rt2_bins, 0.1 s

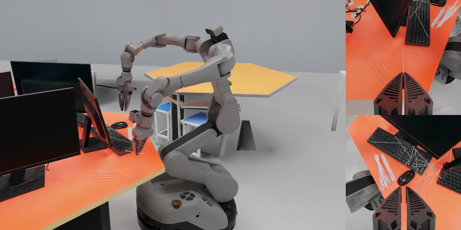R 371 -218 113, 16 28 -95, 82 -57 -3, 15. L 392 378 84, 18 -29 -94, -88 -48 -2, 1. Base. Camera 621 1833 814, -26 -90 -34, -96 27 0

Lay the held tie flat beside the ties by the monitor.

0 133 107 124 125 130 115 219 146 137 129 125 123 147 255 128 128 128
